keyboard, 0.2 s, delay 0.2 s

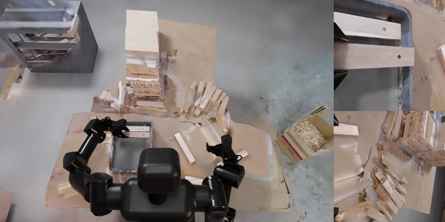R 302 1168 444, -23 56 80, 96 1 27, 107. L -268 1357 557, 59 81 -2, -3 0 -100, 42. Camera 1428, 1 88 48, 100 -1 0

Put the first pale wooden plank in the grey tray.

L> f2 w1 x15
